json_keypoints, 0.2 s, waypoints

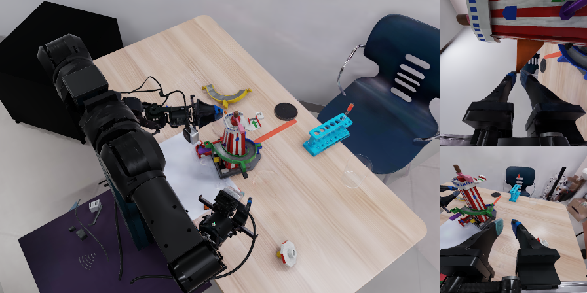R 226 -228 204, 92 30 -26, 31 -95 1, 15. L 349 60 158, 87 -50 2, 2 -2 -100, 7. Camera -98 -572 1094, 33 47 -82, 83 -56 1
{"right": {"points": [115.9, -263.2, 235.1, 220.7, -210.9, 203.5, 231.6, -244.4, 203.9]}, "left": {"points": [245.4, 119.7, 155.7, 349.5, 59.4, 144.8, 349.0, 59.9, 172.1]}}

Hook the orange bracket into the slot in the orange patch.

{"right": {"points": [116.0, -263.3, 235.1, 220.8, -211.2, 203.5, 231.6, -244.3, 203.9]}, "left": {"points": [246.0, 120.8, 151.7, 349.9, 60.4, 144.4, 349.6, 60.7, 164.4]}}
